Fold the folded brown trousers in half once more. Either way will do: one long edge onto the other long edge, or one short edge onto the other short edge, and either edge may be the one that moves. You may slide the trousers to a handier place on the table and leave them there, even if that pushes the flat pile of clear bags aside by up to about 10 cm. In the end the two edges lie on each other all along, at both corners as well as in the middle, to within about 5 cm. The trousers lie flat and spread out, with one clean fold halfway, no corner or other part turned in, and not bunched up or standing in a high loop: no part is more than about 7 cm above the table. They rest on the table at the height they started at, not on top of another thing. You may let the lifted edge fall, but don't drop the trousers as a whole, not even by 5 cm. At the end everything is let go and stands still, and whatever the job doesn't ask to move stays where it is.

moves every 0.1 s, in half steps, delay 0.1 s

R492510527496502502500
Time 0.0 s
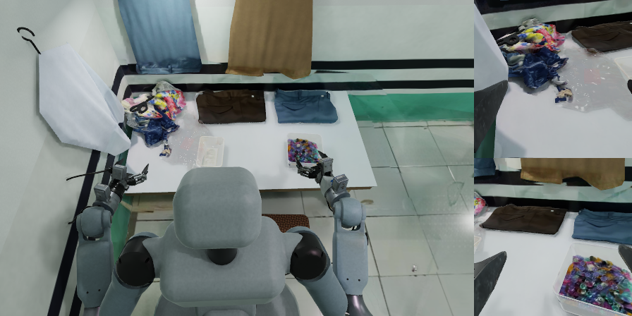C558 R570739406471525592595501530102e588751253 L402742400520528594598504478101e399751244

R484520555492502503500
R478520570492502505500e562496571
R486512545e559476539
R483520541494500500491
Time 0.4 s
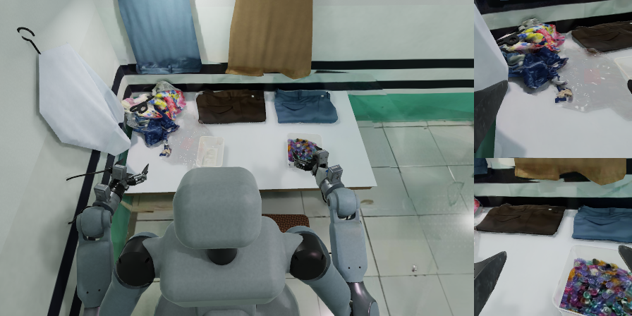C558 R568742416472528592596504528102e595752262 L402742400520528594598504478101e399751244

R482526556490502503491
R479524568490502505493e547492583
R487512543e550472546
R487516543496500500495
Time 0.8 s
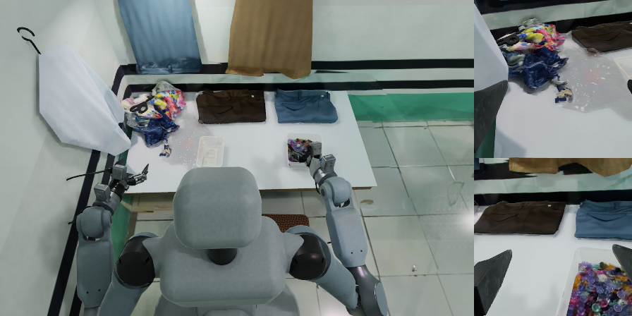C558 R565746426473532591596508526093e603751274 L402742400520528594598504478101e399751244

R482524556492502503495
R479524568490504503500e531488586
R487512543e540468553
R489516543496500500500
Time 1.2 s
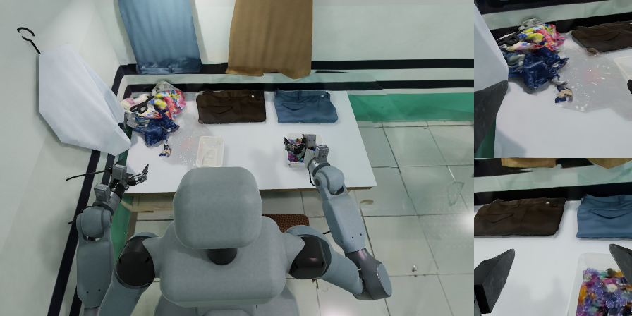C558 R562749436474536590597511524089e608749286 L402742400520528594598504478101e399751244

R484524555492502503500
R482524570490504503500e509494586
R486512545494502502500e522474554
R492514545496502500492
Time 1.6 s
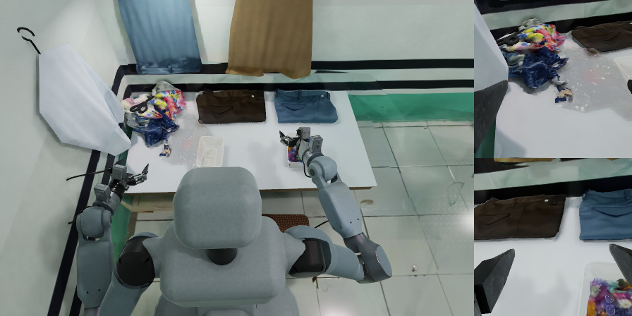C558 R559753446474540588597514522089e610747299 L402742400520528594598504478101e399751244

R487522557492502503492
R482526570490504505494e488500579
R490512545496502502500e510478551
R491514543496502500495
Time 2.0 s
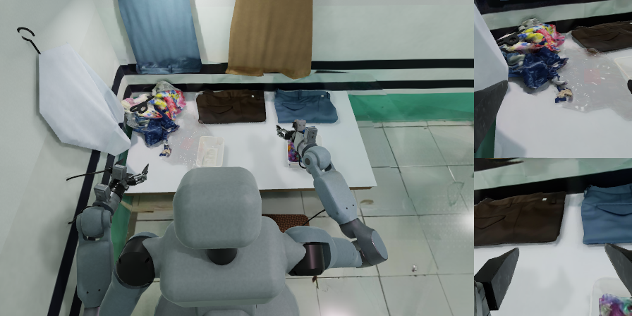C558 R556757457475543587597517519082e610746311 L402742400520528594598504478101e399751244

R486522555492502503495
R480524570490504505500e478496578
R492512545494502502500e502476552
R492512545494502500495
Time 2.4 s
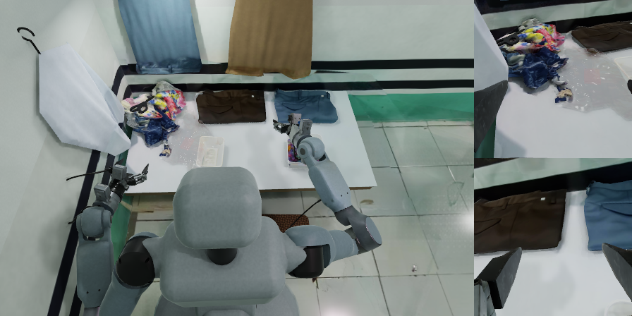C558 R553760467475547585596520517077e607745322 L402742400520528594598504478101e399751244

R489520557492504501495
R480524570492504505500e472488572
R492514545e500472546
R498518544494502500495
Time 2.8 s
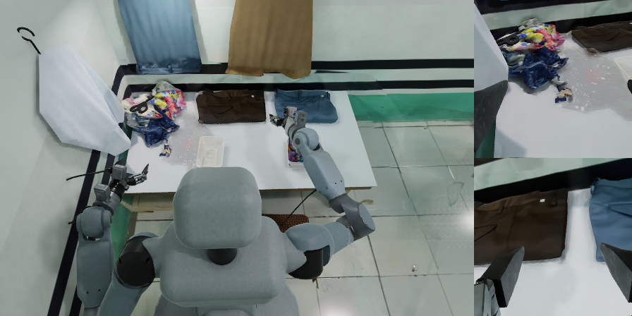C558 R549764477475550583596523515073e603744333 L402742400520528594598504478101e399751244

R491526557492504501495
R481528568490504503500
R483532566490504503500e469472567
R487534567492504503500e475462566
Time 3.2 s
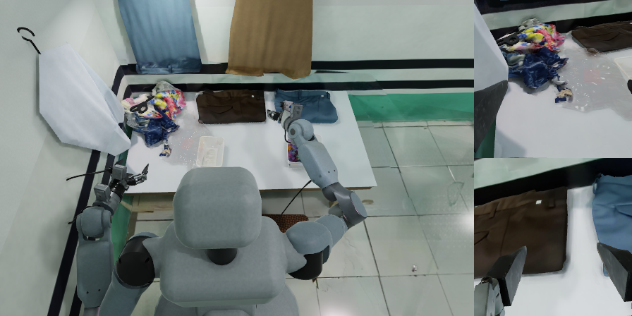C558 R547769488476554581596525511068e598741343 L402742400520528594598504478101e399751244

R487538567492504501500
R489524541494502502500
R493526539494502502500
R494536549494504502500e468472549
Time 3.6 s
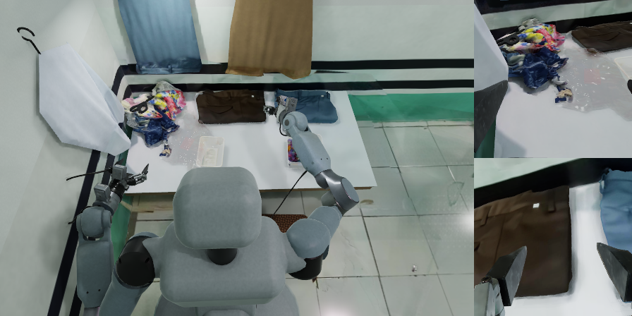C558 R544774499477557579596528508068e592736354 L402742400520528594598504478101e399751244

R484542553492502503500e458466556
R497528536
R502522530496504498500
R498524528496504500500
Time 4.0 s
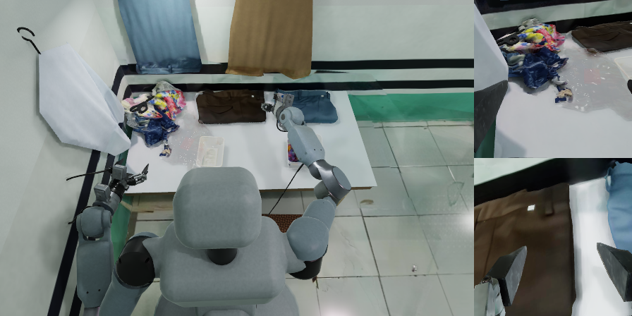C558 R542781507477560577595529506068e585732362 L402742400520528594598504478101e399751244

R490522527
R498518524496502500500e478476526
R499514518e484474523
R499508516
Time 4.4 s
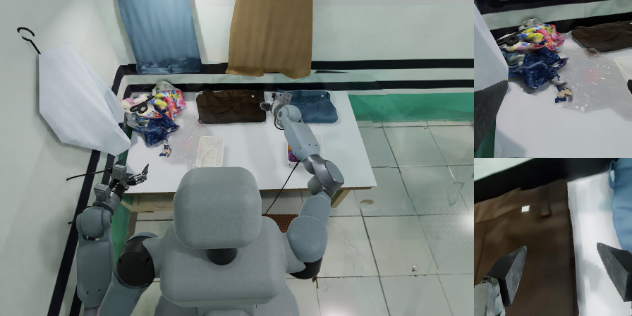C558 R541785512477561576595530504068e580730366 L402742400520528594598504478101e399751244

R499510512
R497512512498500500500
R497510512
R497508512
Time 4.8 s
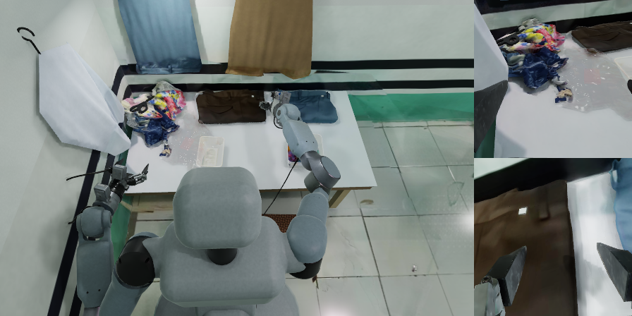C558 R540787514477562575595530504068e576727369 L402742400520528594598504478101e399751244

R501506508
R500502504e498488506
Re502490504
R504498502
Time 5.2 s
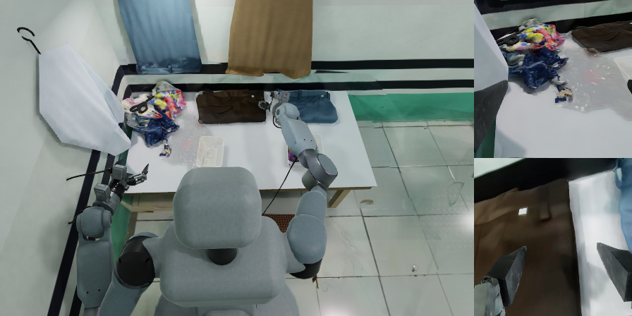C558 R539788515477562575595531504068e574726371 L402742400520528594598504478101e399751244

R506498502
R506498502
hold
hold
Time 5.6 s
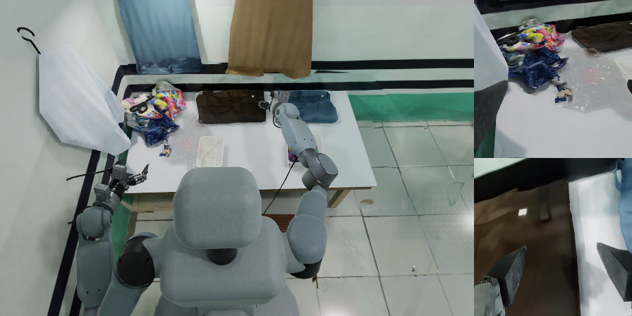C558 R539787515477562575595530504068e575726371 L402742400520528594598504478101e399751244

hold
hold
R498506502498502502500
R494510504
R488512505
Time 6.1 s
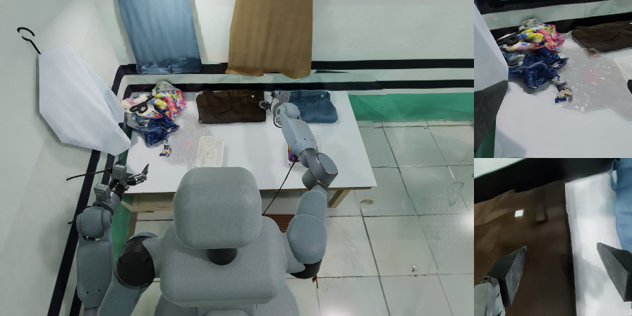C558 R540788516478563575595531503068e574726371 L402742400520528594598504478101e399751244

R488512505
R492514505502502500500
R494512502
R490514499
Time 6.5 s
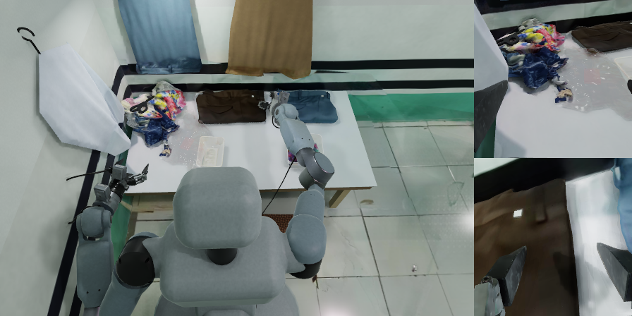C558 R539790517478562575595531502068e571726372 L402742400520528594598504478101e399751244

R494518500
R492518501e489492507
R494518498e491492507
R498514500
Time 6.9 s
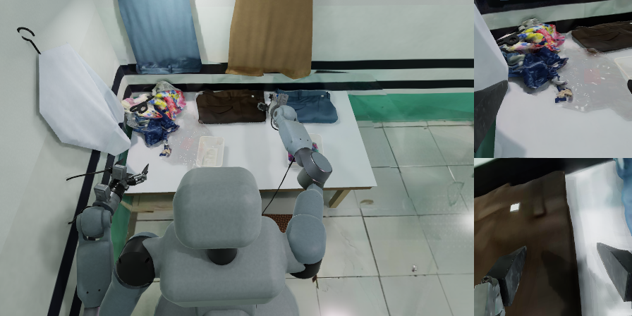C558 R539793517478562575595532501068e570726373 L402742400520528594598504478101e399751244

R496510500
R494512500
R494514500
R494514498
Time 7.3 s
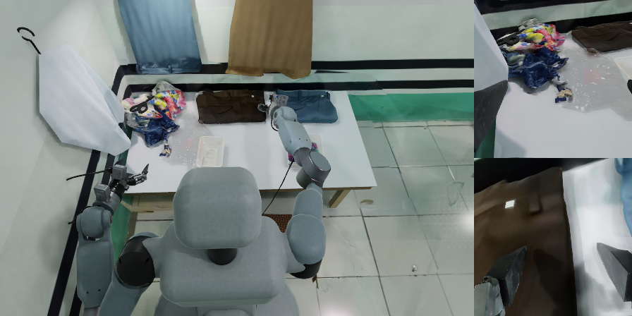C558 R539795517478562575595531502068e569725373 L402742400520528594598504478101e399751244

R494514498
R494520498
R496524496
R497528492
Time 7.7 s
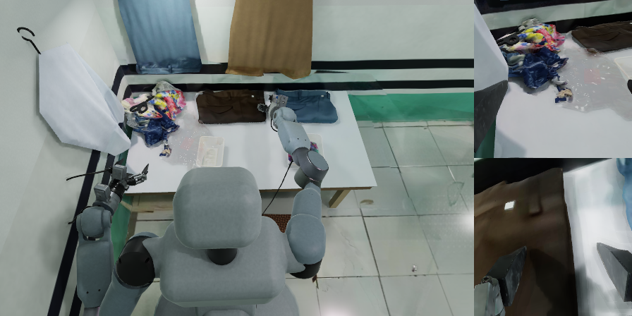C558 R539795518478561576595532502068e567725374 L402742400520528594598504478101e399751244

R500500500500500500500
R500500500
hold
hold
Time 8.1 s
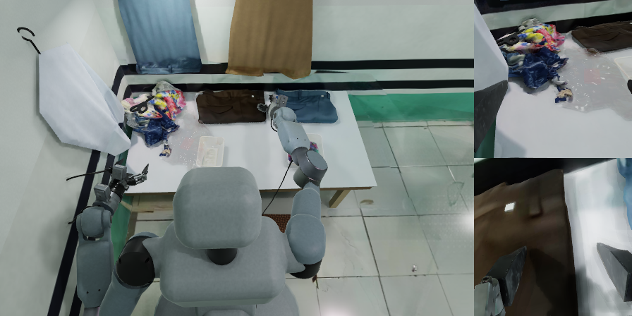C558 R539795519478560577595532502068e566725374 L402742400520528594598504478101e399751244

R496504498
R496504498
R496504498500500500460
R496506498500500500460
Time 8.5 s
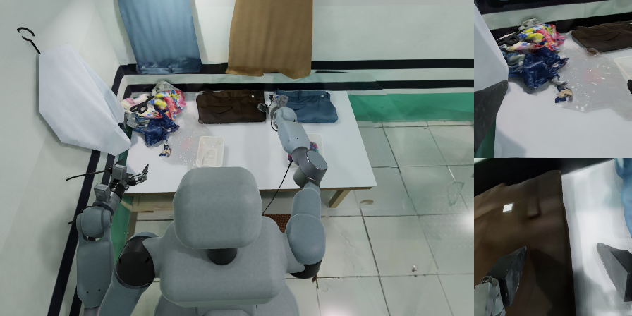C558 R539795519478560577595532502063e566725374 L402742400520528594598504478101e399751244

R498508498500500500460
R508512497500500500461
R508512497500500500471
R502514496498500498482
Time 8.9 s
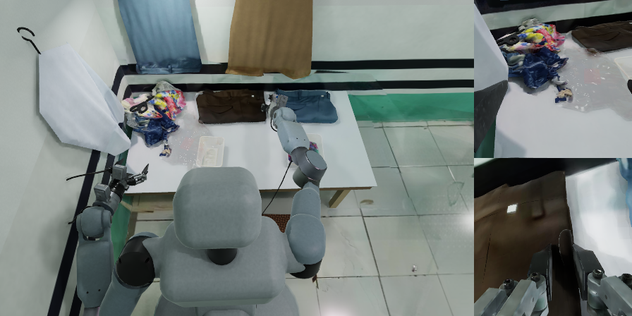C558 R539795519478559577595532502015e566725374 L402742400520528594598504478101e399751244

R496514494498500498491
R496510494498500500491
R500470478499500490491
R505432459499500482491
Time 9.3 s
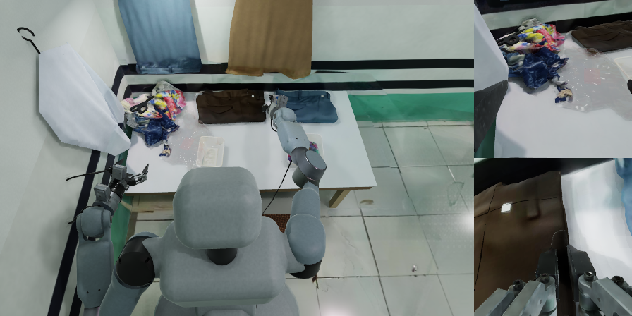C558 R540795518480561577595530501010e568725373 L402742400520528594598504478101e399751244

R513400459503496482491
R511390465505494484491
R534402475505494486491
R557408483505496490492
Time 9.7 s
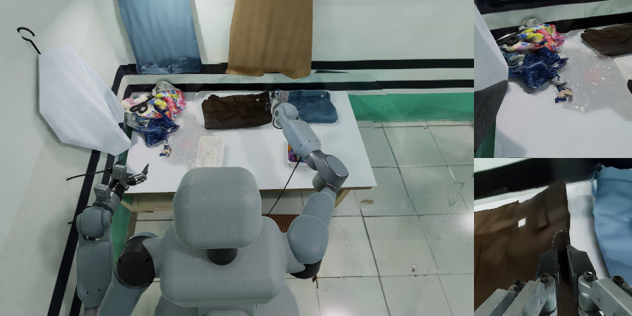C558 R545781510488564576599517502010e584723367 L402742400520528594598504478101e399751244

R575414488505500490492
R577412488505500490492e560448477
R542438495506500494492e537460487
R514468503
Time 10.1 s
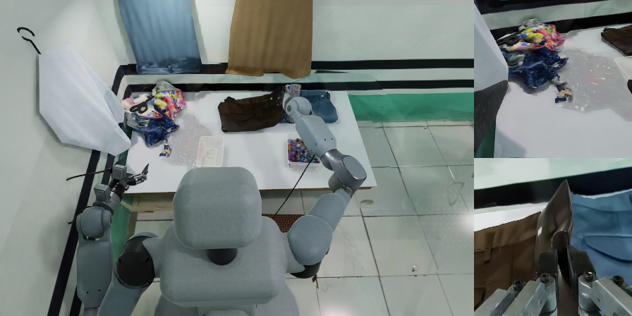C558 R559767506492564577600510502010e595717363 L402742400520528594598504478101e399751244

R490490503
R492492503
R494490502
R494490502
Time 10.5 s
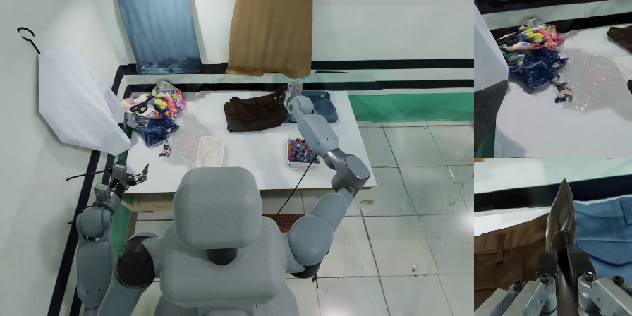C558 R560766506493563577600508503010e596715363 L402742400520528594598504478101e399751244

R498492504
R500494504
R500494502
R498496502
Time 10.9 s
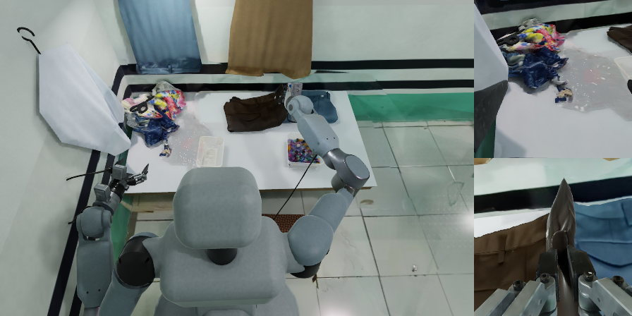C558 R559765506493563577600509503010e596715363 L402742400520528594598504478101e399751244

hold
hold
hold
R476464498500500498492
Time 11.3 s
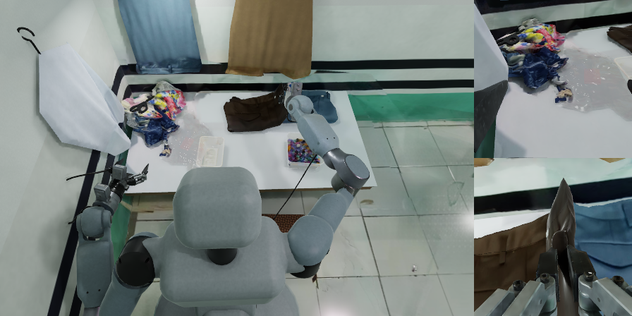C558 R559765507492563578600509503010e596714363 L402742400520528594598504478101e399751244

R452428498500500494492
R422408500504496496492
R414416499504496496492e480462526
R423444496e480462524
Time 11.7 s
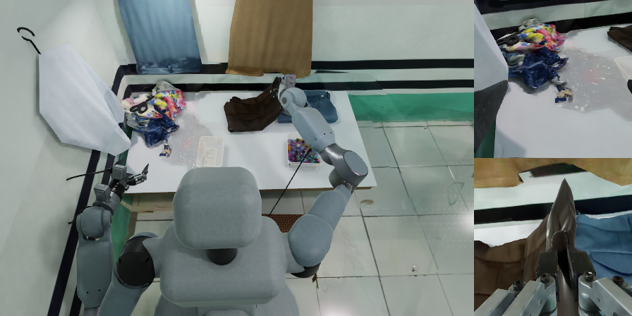C558 R550752506494563578600506502010e594711366 L402742400520528594598504478101e399751244

R428458498504498496492
R436470499504500496492
R429482496504500496492
R423488496504500496492e468478523
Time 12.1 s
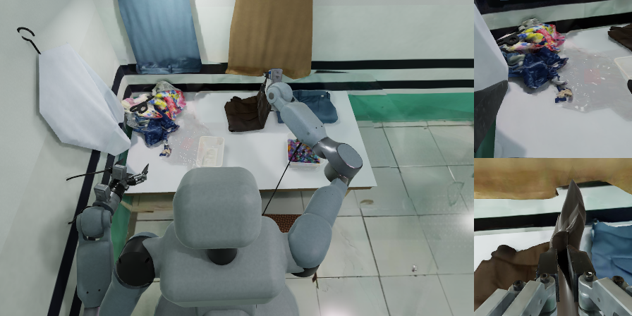C558 R536745506496561579600503503010e589707370 L402742400520528594598504478101e399751244

R425494496504498496492e468472523
R432502497503498492492
R432512497503500492492
R431520495501500492492
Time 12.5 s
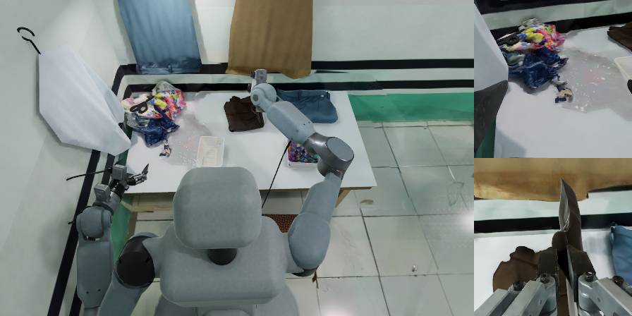C558 R522744505498559580600500503010e582704375 L402742400520528594598504478101e399751244

R435532495501498490492
R442542497501500488492e451500518
R444548496501500488492e449500518
R446548496501498488492
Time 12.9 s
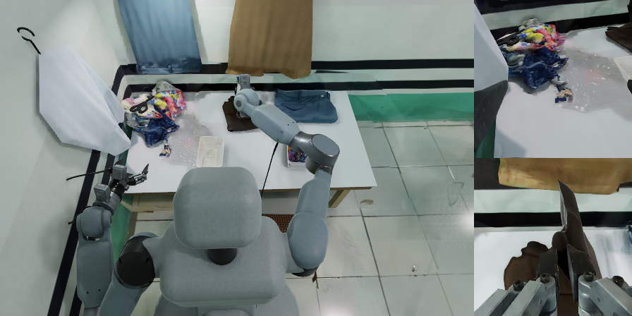C558 R509750505501558581600494503010e571706379 L402742400520528594598504478101e399751244

R450550498503500486492
R454558498503500486492
R454564496501500486492
R464564497501500486492
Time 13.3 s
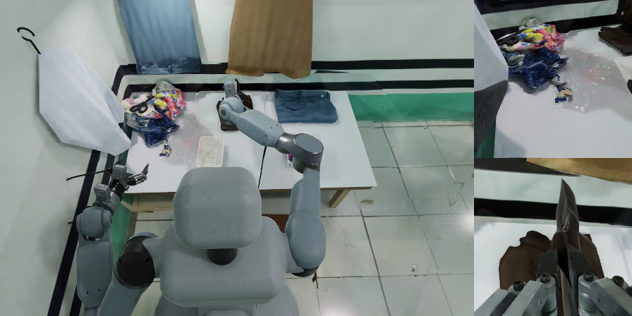C558 R498759505506556583599485503010e560708381 L402742400520528594598504478101e399751244

R466560497501500488492
R482542497499500492492
R488534497500502494492
R490534499500502494492
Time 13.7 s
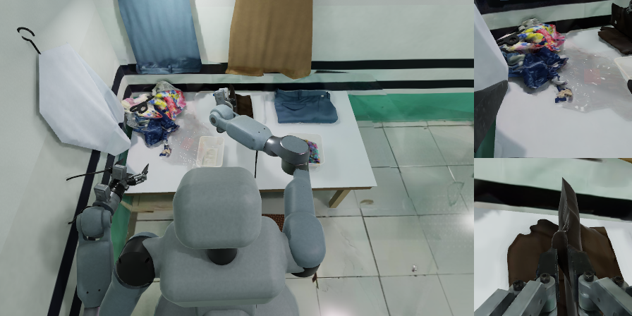C558 R491767505509555583598479503010e551712382 L402742400520528594598504478101e399751244

R486538495499500492492
R490534497500500494492
R496534496
R500532496498500494492
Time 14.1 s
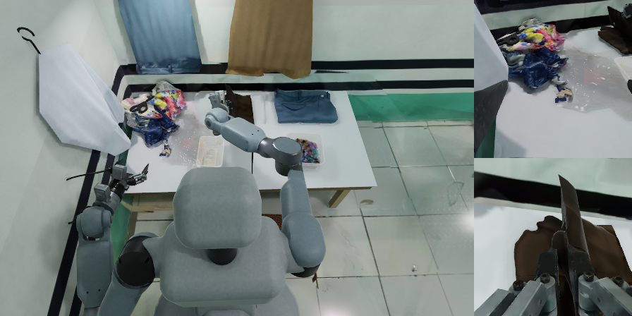C558 R487771505510553584597476503010e546713381 L402742400520528594598504478101e399751244

R504530496498500494492
R502528496
R502530496498502496492
R504528496
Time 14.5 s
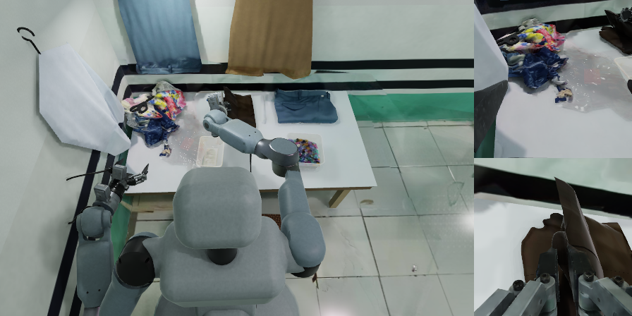C558 R486773505511553584597475503010e543714381 L402742400520528594598504478101e399751244

R506522496
R508520495
R510518495
R509518493
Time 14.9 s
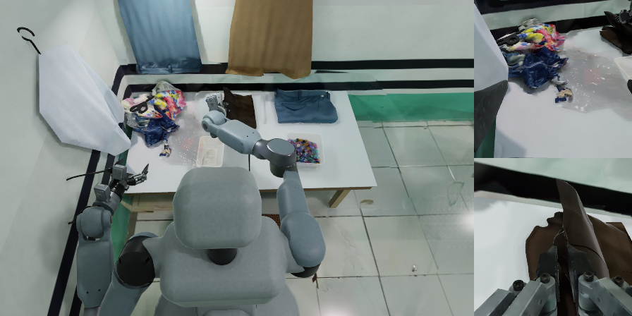C558 R485774505512553584597474503010e542715381 L402742400520528594598504478101e399751244

R510518495
R510518495
R510512497
R506504498
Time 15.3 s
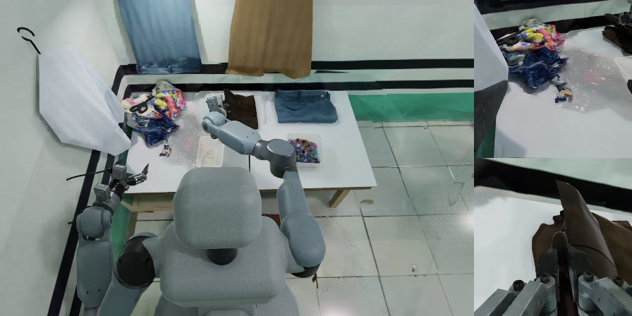C558 R486776504512554583596474503010e542715381 L402742400520528594598504478101e399751244

hold
hold
hold
R494498498502500498532
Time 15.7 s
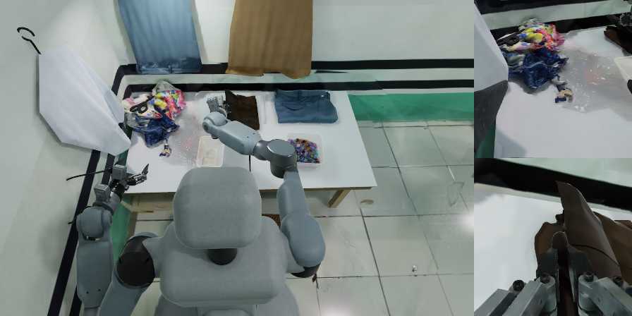C558 R486777504513554583596473503010e542715381 L402742400520528594598504478101e399751244

R488500497502500498532
R483492493500498500527
R485484489500500500509
R496446474500500500514
